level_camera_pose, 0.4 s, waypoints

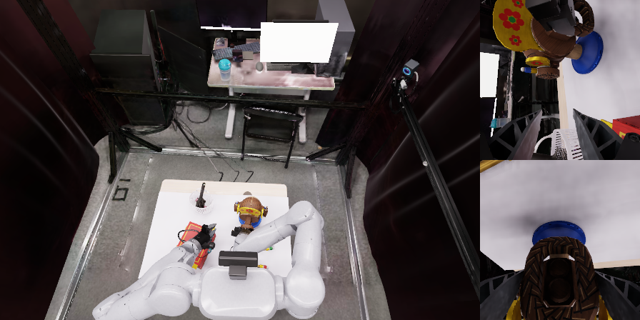R 26 1354 446, 9 78 62, -98 -4 19, 68. L -140 1309 445, 50 46 73, -10 87 -48, 32. Camera 1518, -1 84 54, 100 1 0
R507838361509578562402496519068 L465827361550546573490587452032

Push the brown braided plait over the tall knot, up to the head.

R507838363509578562402495520027 L465827361550547573490587451032
